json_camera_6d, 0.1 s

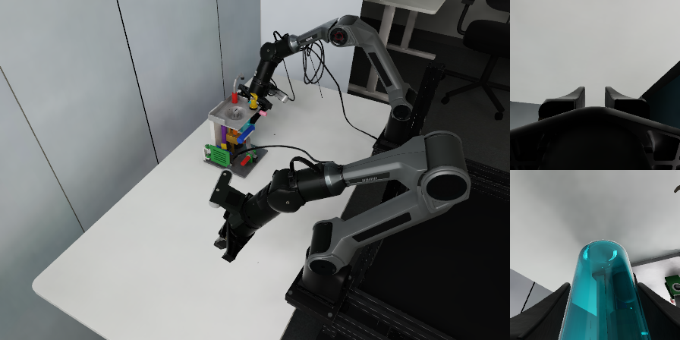R -27 -192 1334, -37 85 38, 61 53 -59, 67. L -70 147 825, -56 50 66, -24 66 -71, 23. Camera 851, 0 -73 -69
{"right": {"position": [-0.027, -0.192, 1.334], "rotation": [0.700, -0.013, 0.714, 0.609, 0.534, -0.587], "gripper": 0.067}, "left": {"position": [-0.070, 0.147, 0.825], "rotation": [0.794, 0.555, 0.247, -0.244, 0.664, -0.707], "gripper": 0.023}}

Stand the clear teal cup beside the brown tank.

{"right": {"position": [-0.034, -0.195, 1.333], "rotation": [0.687, -0.005, 0.727, 0.609, 0.549, -0.572], "gripper": 0.025}, "left": {"position": [-0.070, 0.147, 0.825], "rotation": [0.794, 0.555, 0.247, -0.244, 0.664, -0.707], "gripper": 0.022}}
